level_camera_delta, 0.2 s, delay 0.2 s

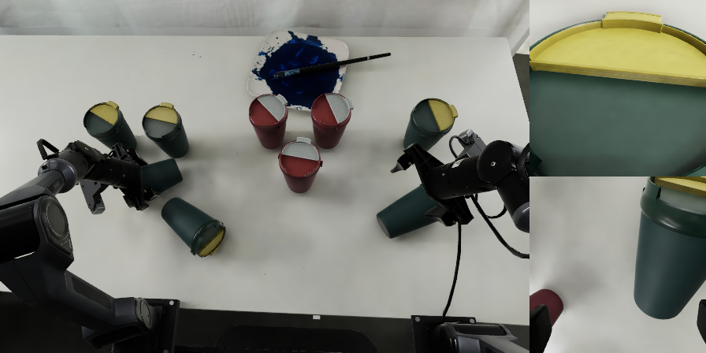R 232 704 258, -29 94 19, 57 33 -75, 99. L -343 803 335, 24 95 21, -45 -8 89, 78. Camera 843, -8 92 39, 100 8 0

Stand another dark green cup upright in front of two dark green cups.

R543519492470521495501 L500500500500500500482
